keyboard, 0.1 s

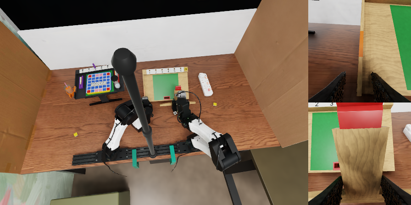R 138 889 506, -6 47 88, 100 -1 7, 50. L -91 971 551, -9 19 98, 100 -1 9, 34. Camera 1011, -2 88 48, 100 2 0

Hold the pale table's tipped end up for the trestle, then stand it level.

R> x12 L> a1 x34
